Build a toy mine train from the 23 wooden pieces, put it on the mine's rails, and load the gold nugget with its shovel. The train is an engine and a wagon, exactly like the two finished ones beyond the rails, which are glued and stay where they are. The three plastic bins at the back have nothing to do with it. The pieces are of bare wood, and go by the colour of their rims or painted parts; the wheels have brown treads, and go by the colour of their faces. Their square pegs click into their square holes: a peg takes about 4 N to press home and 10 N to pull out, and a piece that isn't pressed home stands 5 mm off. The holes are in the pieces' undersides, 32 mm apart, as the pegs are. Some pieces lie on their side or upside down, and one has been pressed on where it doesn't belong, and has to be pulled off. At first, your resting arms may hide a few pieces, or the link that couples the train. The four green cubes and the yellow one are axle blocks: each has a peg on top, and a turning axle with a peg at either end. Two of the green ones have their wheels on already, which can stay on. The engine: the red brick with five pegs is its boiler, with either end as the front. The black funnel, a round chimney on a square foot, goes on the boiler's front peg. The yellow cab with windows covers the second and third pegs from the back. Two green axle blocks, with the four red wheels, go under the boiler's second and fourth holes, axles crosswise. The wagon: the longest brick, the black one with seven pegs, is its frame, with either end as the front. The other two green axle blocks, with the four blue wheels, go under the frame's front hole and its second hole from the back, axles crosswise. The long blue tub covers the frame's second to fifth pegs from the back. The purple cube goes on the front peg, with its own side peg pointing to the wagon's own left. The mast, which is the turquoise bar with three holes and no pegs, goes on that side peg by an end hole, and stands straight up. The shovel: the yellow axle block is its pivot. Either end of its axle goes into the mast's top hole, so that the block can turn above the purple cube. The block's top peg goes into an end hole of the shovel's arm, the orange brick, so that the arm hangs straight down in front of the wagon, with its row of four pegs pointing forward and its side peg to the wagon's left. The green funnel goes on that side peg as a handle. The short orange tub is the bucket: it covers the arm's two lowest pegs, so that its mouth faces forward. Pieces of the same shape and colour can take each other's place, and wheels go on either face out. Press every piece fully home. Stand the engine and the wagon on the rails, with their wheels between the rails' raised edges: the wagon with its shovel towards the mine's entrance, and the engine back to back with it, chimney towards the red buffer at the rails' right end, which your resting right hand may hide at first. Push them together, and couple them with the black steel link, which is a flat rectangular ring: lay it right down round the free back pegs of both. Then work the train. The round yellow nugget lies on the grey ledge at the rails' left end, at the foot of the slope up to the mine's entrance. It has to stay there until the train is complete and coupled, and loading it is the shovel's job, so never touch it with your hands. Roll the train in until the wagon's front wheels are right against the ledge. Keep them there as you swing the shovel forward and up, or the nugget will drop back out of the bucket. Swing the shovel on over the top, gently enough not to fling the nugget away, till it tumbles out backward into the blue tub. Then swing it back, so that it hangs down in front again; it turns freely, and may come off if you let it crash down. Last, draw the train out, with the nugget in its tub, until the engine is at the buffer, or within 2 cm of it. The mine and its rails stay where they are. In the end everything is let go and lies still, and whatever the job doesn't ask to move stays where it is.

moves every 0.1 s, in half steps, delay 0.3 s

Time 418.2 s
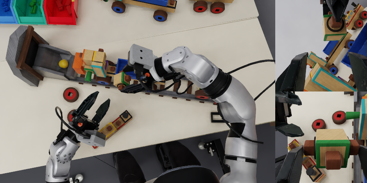C577 R487653294415551487500526597058e557636274 L477653285560486579552582475043e447667206

R496488497 L509500497
R496490497 L509500497
R497488495 L509500497
R497490495 L509500497
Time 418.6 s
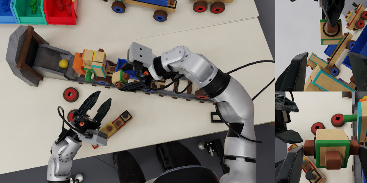C577 R486653295414549488502527596058e556637274 L478653286560485579551583477043e448668206

R498494498 L504502499
R498496498
hold
hold
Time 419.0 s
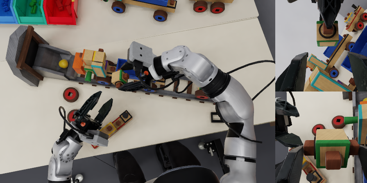C577 R486652295413548487501527596058e556637274 L479653285560485578552582476043e448668206

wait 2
L503498507
L506498511
L508498514
L510502514
L508502514
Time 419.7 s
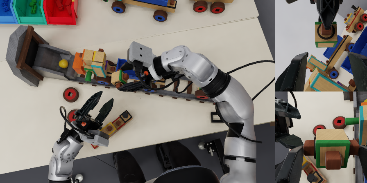C577 R485652295413547487500527596058e556637274 L479653286561484578552582477043e448668207

L510500514498502500500
L510500514
L510500514
L510502514
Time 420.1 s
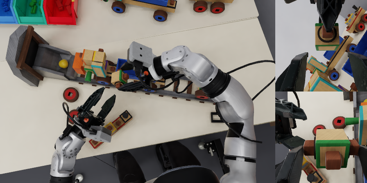C577 R485652295413547487501527596058e556637274 L481653288561484578552582477043e448669210

L508502514
L510500514
L510500514
L510500514
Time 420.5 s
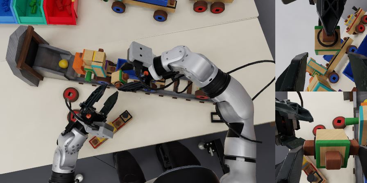C577 R485652295413547487500527596058e556637274 L483652290561484577552582476043e448669212

L510500514
L508500514
L510500514
L508500514
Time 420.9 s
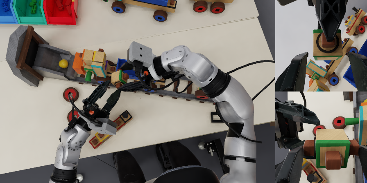C577 R485652295413547487500527596058e556637274 L484652293561484577552582475043e449670215

L510498514
L510498514
L510498514
L504500509
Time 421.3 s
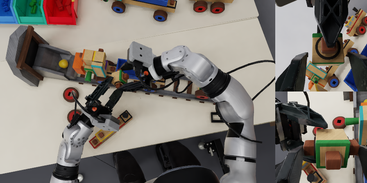C577 R485652295413547487501527596058e556637274 L486652295562485577552582475043e449670217

L501502506
hold
hold
hold
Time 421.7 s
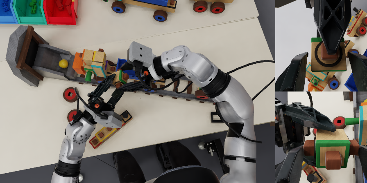C577 R485652295413547487501527596058e556637274 L488652297562485577552582475043e449671219

hold
hold
hold
L500500500498500500460
L500498500498500500460
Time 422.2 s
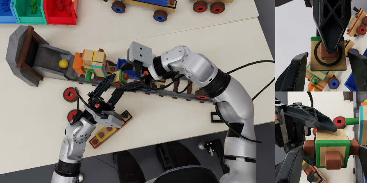C577 R485652295413547487501527596058e556637274 L488652297561485577551582475043e449671219

L500500498498500500470
L500500498500500500470
L500500498500502500470
hold
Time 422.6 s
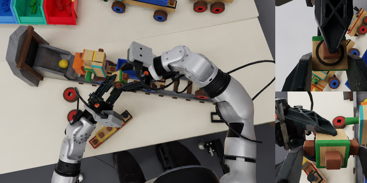C577 R485652295413547487501528596058e556637274 L488652297561485578552582475031e449671220

hold
hold
hold
R500500500502500500514
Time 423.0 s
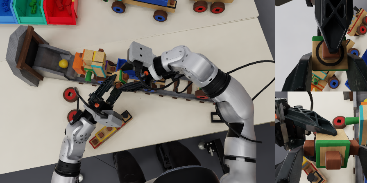C577 R485652295413547487501528596058e556637274 L487652297561485578552582475031e449671220

R500500500502500500513
R502500500502500500511
R504504503
R504502503
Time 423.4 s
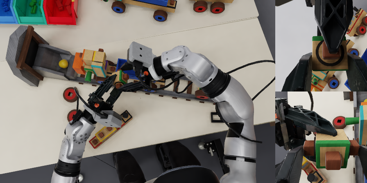C577 R485652295413547487500527596063e556637274 L488652297562485577551582474031e449671220

R502504502
R502504500
R516494503
R530486505
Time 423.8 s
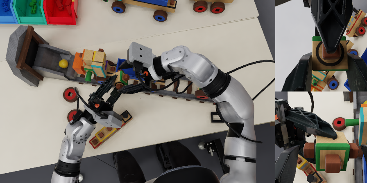C577 R485652295413547487500526596069e556637274 L488652297562485577551582474031e449671220

R550474507
R562464507
R542472504 L489488502490494498490
R518488499 L477478502483490495490
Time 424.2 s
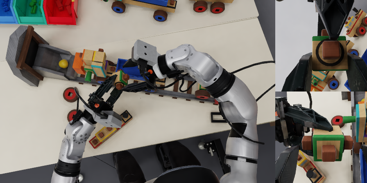C577 R489650296413547488501527596069e558636274 L488651297562485577552582475031e449670219

R499500494 L465464500474488489490
L460458499468486486490
L453462500464484485490
L453466500462482483490
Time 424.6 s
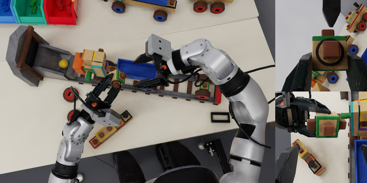C577 R495646297412547488501527596069e563634273 L485650297558490581553580471031e448668219

L451476499462482483490
L451482499462482483490
L449494501464482485490
L449500501464482485490
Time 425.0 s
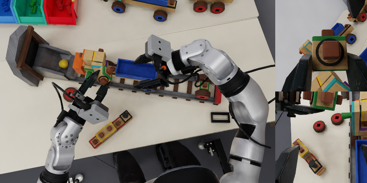C577 R495647297413547487500527596069e563634273 L477644298549504587563568462031e443661218

L447512501462480485490
L447518501462480483490
L447532501462480483490
L445540500462480485490
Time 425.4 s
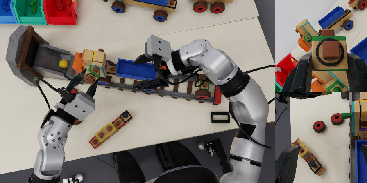C577 R495646296413547487500527596069e563634273 L469644298541520589572553455031e441654218

L445554500462480485490
L447564501462482485490
L451572501464482485490
L451574499466482488490
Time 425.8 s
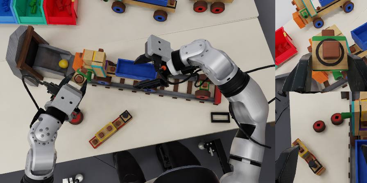C577 R495647296413547487501527596069e563634273 L460649298534537587580537453031e440650218

L462560499475486491490
L465562500477488492490
L465566502479488492490
L465570502477488494490
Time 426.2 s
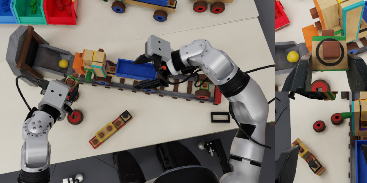C577 R495647296413547487501527596069e563634273 L452662297529552580588519456031e440650219

L467570502479488494490
L471564501483490495490
L476558500485492495490
L477544502488494498490
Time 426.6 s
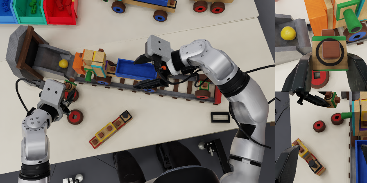C577 R495647296413547487500527596069e563634273 L447674297526562574591509461031e441651221

L483528503492496499490
L487524502494496499490
L489520502
L491516503498498500490
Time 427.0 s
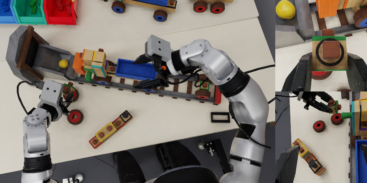C577 R495647296413547487500527596069e563634273 L443684297525568569593503464031e442654223

L491512504498498500490
L493512503
L493512505498498500490
L493510503
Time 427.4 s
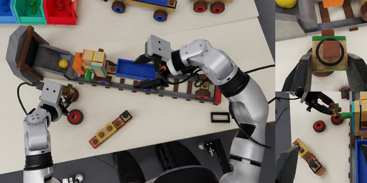C577 R495647296413547487500527596069e563634273 L442688297524570567594501466031e442655224

L493510503498500500490
L497502504
hold
L499494504
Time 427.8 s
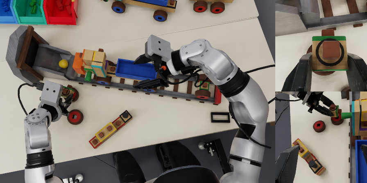C577 R495647296413547487500527596069e563634273 L441691297524571566594499467031e442656225

L499494504
L499494504
L499496504
hold
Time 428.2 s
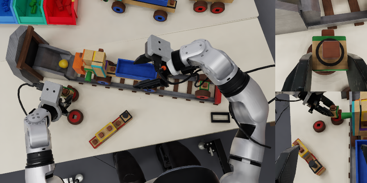C577 R495647296413547487500527596069e563634273 L441692297524572566594499467031e443656225

hold
hold
hold
L500502502498504502490
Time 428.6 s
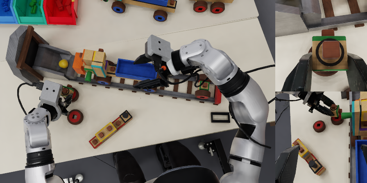C577 R495647296413547487500527596069e563634273 L441691297524571566594499467031e443656225

L499506504495508503490
L499508504495508503490
L498512500
L498508498
L500504498
hold
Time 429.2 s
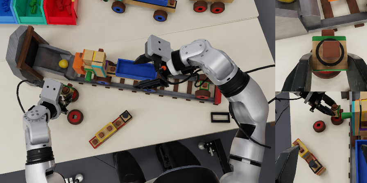C577 R495647296413547487500527596069e563634273 L441692298525572564593500463031e443655227

hold
L500502498502498500490
L502504498504498499490
L502502500
L503498505
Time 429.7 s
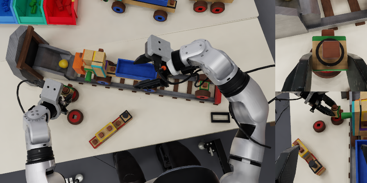C577 R495647296413547487500527596069e563634273 L441693298526573564593500463031e443656227

L500502500
L498504500
L498506498
L498508498
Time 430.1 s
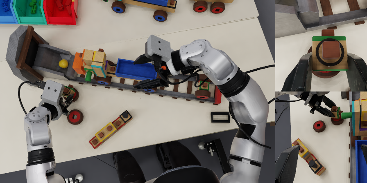C577 R495647296413547487500527596069e563634273 L441693298526572565593500463031e443656226

L498506498
L498506498
L498506498
L498506498
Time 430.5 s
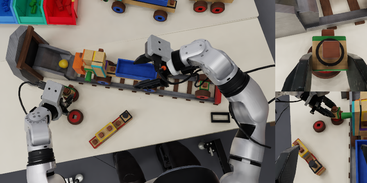C577 R495647296413547487500527596069e563634273 L441693298526571565593501463031e443657226

L498506498
L498506498
L498504498
hold
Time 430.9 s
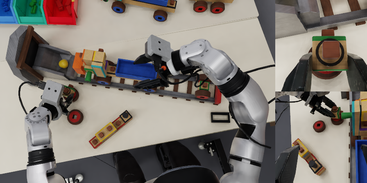C577 R495647296413547487500527596069e563634273 L441694298526571566593501463031e443657226

hold
hold
hold
L500506498498498500490
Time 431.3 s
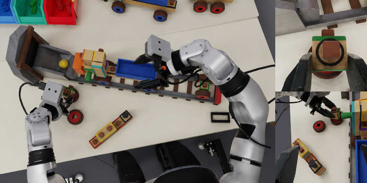C577 R495647296413547487500527596069e563634273 L441695297526571565593500463031e443657226

L499512494496498499490
L500522490494498499490
L501530486490498498490
L501536484488498498490
L502542480486498498490
L499536482488498498490
L501534482488498500490
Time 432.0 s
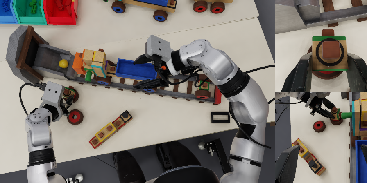C577 R495647296413547487500527596069e563634273 L441696297525572565593500464031e443657226

L503532484488498500490
L503532484488498500490
L501512494496498499490
L501494506504500501490
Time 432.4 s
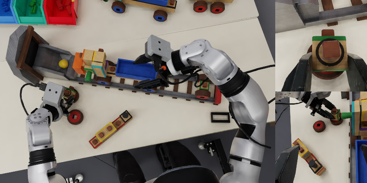C577 R495647296413547487500527596069e563634273 L441696297526572565593499463031e443658226

L501496504
hold
hold
hold
R500500500500500500478 L502492500
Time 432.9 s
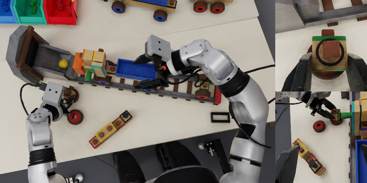C577 R495647296413547487500527596069e563634273 L441696297526572565593499464031e443658226

R500500500500500500478 L500484500
R500500500500500500487 L500470500
L500456502
R495488493503494494500 L501462504
R491476484508486487500 L502478502
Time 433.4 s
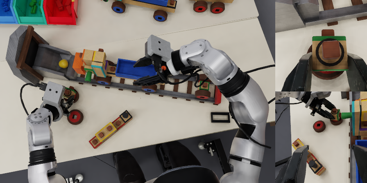C577 R495647296413547487500527596049e562633273 L441696297525572564593500464031e443657226

R486484475514480480500 L502490502
R487504473515478474500 L502490502
R485522471517476473500 L500490502
R485530473519476473500 L499490504
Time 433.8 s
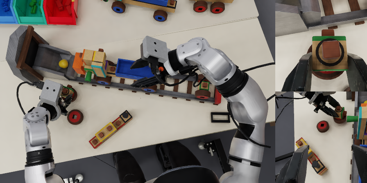C577 R493643293415550483494523597048e560630273 L441692297524573564594500465031e443655226

R485536473519474473500 L500494502
R483540470519474473500
R483546470521474473500
R485550471521474473500
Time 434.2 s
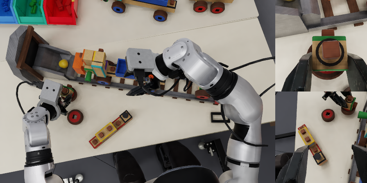C577 R490645288427564477482515597048e554626272 L441691297525572565593500464031e443655226

R483556470521472473500
R483560470521472473500
R483568472521474475500
R483574472521476475500
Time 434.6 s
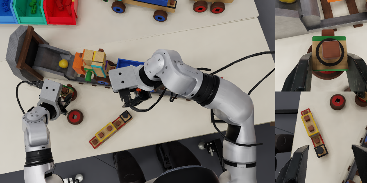C577 R486652281442577473467507594048e548625272 L441690297525572565593500464031e442655226

R488552486515484484500
R492556488513486484500
R490562488515486484500
R489568484513484484500
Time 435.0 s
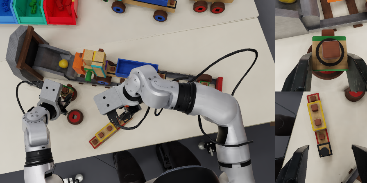C577 R483663274459587474452504587048e541626271 L441690297525572565593500464031e442655226

R490568490513486486500
R491566492512488488500
R491560496510492490500
R494550499510494492500
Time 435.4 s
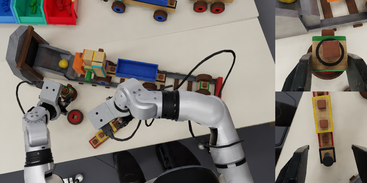C577 R481673270469592476443502582048e535629270 L441690297525572565593500464031e442655226

R497534504507498495500
R499530506505498497500
R499528506
R499528504503500496500
